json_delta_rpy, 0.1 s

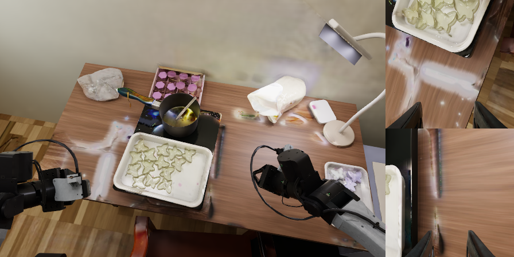R 290 -175 164, 46 39 -80, -13 -86 -50, 31. L 220 344 210, 46 -37 -81, -89 -23 -40, 44. Camera 16 32 913, 50 1 -87, 5 -100 2

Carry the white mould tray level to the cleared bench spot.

{"right": {"position": {"x": -0.1, "y": 16.1, "z": 3.2}, "rotation": {"roll": 0.1, "pitch": -0.1, "yaw": 0.2}, "grip": 0.32}, "left": {"position": {"x": -0.9, "y": -4.2, "z": -4.9}, "rotation": {"roll": 0.7, "pitch": -0.6, "yaw": -2.4}, "grip": 0.38}}
